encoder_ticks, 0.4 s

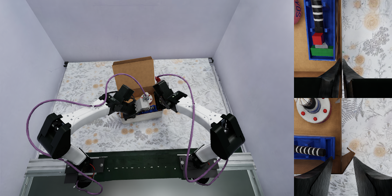R joints 36 86 61 -31 14 21, 305 -121 112, 59 11 -80, 18 -98 0, 37. L joints -42 91 64 -34 20 34, 243 37 91, 11 -55 -83, -98 -18 -2, 3. Camera -144 -28 913, 53 -1 -85, -3 -100 -1
2452,3023,2741,1690,2207,2284,37,1573,3085,2773,1656,2272,2429,3

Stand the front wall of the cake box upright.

2443,3010,2740,1653,2186,2274,37,1573,3085,2774,1656,2272,2431,0
